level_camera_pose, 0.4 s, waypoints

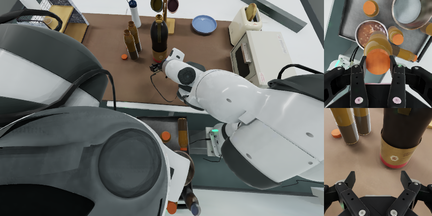R -17 600 500, -35 61 71, 89 -1 45, 88. L -53 391 -13, -5 100 2, 36 3 -93, 42. Camera 702, 0 95 32, 100 0 0
R496650375465561571589499545088 L487598247495600502536503407042

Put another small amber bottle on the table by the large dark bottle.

R496650375465561571589499545087 L473596287500600500561500421001
